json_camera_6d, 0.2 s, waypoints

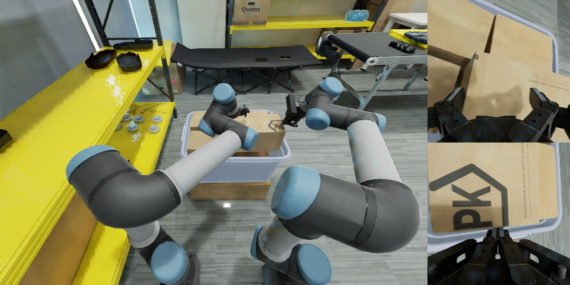R 367 -108 894, -22 33 92, 3 -94 35, 1. L 117 -119 895, 29 20 94, 90 -39 -19, 85. Camera 1240, -2 -69 -72
{"right": {"position": [0.367, -0.108, 0.894], "rotation": [-0.975, -0.108, -0.195, 0.034, -0.937, 0.347], "gripper": 0.001}, "left": {"position": [0.117, -0.119, 0.895], "rotation": [-0.328, -0.897, 0.297, 0.899, -0.393, -0.193], "gripper": 0.085}}

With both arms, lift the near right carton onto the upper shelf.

{"right": {"position": [0.360, -0.145, 0.856], "rotation": [-0.952, -0.130, -0.278, 0.027, -0.938, 0.346], "gripper": 0.000}, "left": {"position": [0.120, -0.157, 0.853], "rotation": [-0.337, -0.886, 0.318, 0.876, -0.419, -0.241], "gripper": 0.085}}
